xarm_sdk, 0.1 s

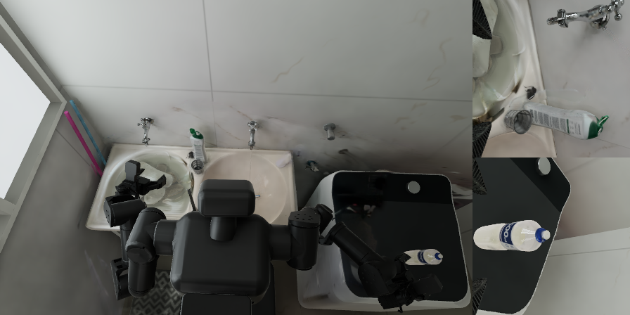R 1 -733 226, 47 -73 -50, -87 -46 -15, 95. L 371 341 210, 77 -22 -60, -26 -97 2, 95. Camera -196 -38 1363, 49 1 -87, 4 -100 1
right.set_servo_cartesian([0.9, -732.8, 226.1, -163.1, -58.4, -76.7])
right.set_gripper_position(850)
left.set_servo_cartesian([371.4, 340.7, 210.2, 178.2, -53.1, -13.7])
left.set_gripper_position(850)

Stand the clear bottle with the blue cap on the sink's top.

right.set_servo_cartesian([4.5, -772.7, 203.7, -166.3, -61.5, -64.9])
